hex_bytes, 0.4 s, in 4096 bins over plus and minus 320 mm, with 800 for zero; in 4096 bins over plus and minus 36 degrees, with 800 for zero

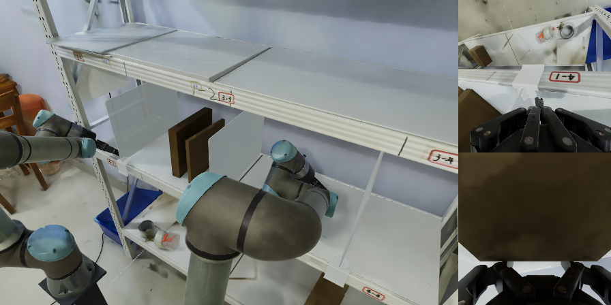R 338 760 803, 55 77 32, -50 0 87, 88. L -494 746 999, 66 70 28, -63 32 71, 0. Camera 778, 0 60 80, 100 0 0

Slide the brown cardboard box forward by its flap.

87280A7A07CD7F47C9000800800800800800800FFF
